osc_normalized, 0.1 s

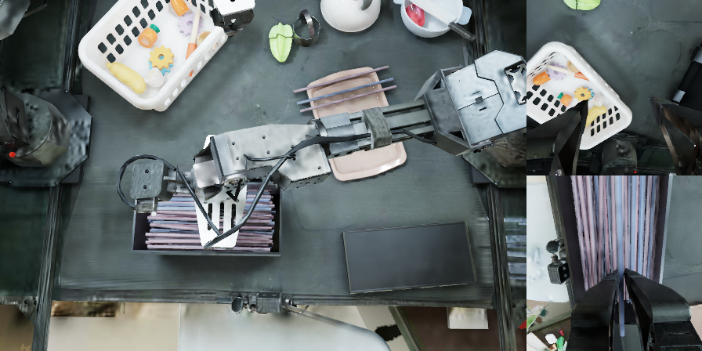R -165 74 192, -10 17 -98, 99 -1 -10, 4. L 116 65 280, 1 0 -100, -96 -27 -1, 61. Camera -250 -8 838, 21 3 -98, 1 -100 -3

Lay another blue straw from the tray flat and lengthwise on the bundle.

[-0.038, 0.013, -0.071, 0.002, 0.002, -0.001, 1.00, 0.000, 0.000, 0.000, 0.000, 0.000, 0.000, -0.98]
